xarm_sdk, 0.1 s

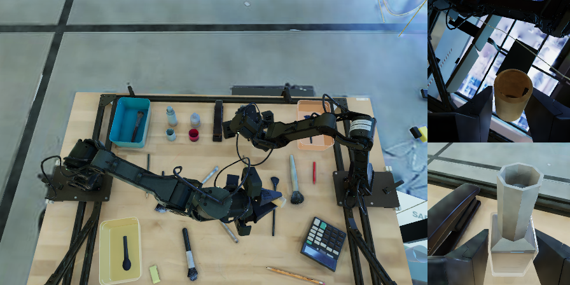R 255 -70 72, 79 25 -56, 30 -95 0, 32. L -124 -122 337, 18 -97 -18, 47 -7 88, 24. Camera -297 22 1046, 41 1 -91, 2 -100 0
right.set_servo_cartesian([255.3, -69.5, 71.5, -180.0, -55.8, 17.4])
right.set_gripper_position(336)
left.set_servo_cartesian([-123.7, -122.1, 337.5, 101.3, 26.0, 15.8])
left.set_gripper_position(254)

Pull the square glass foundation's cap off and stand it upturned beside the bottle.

right.set_servo_cartesian([255.2, -69.9, 59.2, -180.2, -55.7, 17.6])
right.set_gripper_position(0)
left.set_servo_cartesian([-123.6, -122.2, 337.3, 101.3, 26.0, 15.8])
left.set_gripper_position(0)
